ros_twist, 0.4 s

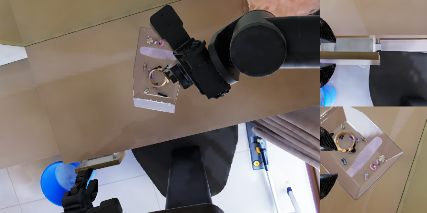R 297 -55 137, 9 20 -98, 42 -90 -14, 37. L 11 282 44, 21 1 -98, -98 -5 -21, 33. Camera 294 -64 855, -13 10 -99, -21 -98 -8

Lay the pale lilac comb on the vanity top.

right_twist: {linear: {x: 0.022, y: 0.011, z: 0.001}, angular: {x: 0.07, y: -0.22, z: 0.66}}
right_gripper: {position: 0.039}
left_twist: {linear: {x: 0.000, y: 0.000, z: 0.000}, angular: {x: 0.00, y: 0.00, z: 0.00}}
left_gripper: {position: 0.033}
